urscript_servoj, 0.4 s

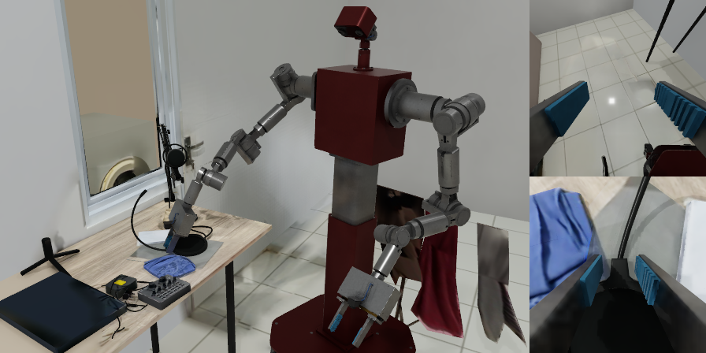R joints 144 -81 16 36 36 -49 -123, 553 -381 25, 43 -14 -89, -29 -96 1, 38. L joints -76 -88 106 -100 20 43 -22, 449 378 51, 72 2 -70, -2 -100 -4, 74. Torso joints 222. Base. Camera 1251 1016 855, -60 -72 -34, -77 64 0
servoj([2.5086, -1.4067, 0.2794, 0.6200, 0.6272, -0.8608, -2.1387]) # right
rq_move(125) # right
servoj([-1.3309, -1.5407, 1.8465, -1.7501, 0.3498, 0.7568, -0.3859]) # left
rq_move(0) # left
set_torso([0.222])
set_base([0.000, 0.000, 0.0000])

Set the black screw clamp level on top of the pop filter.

servoj([2.5085, -1.3869, 0.2893, 0.6813, 0.6172, -0.9013, -2.1287]) # right
rq_move(129) # right
set_base([0.000, 0.000, -0.0006])
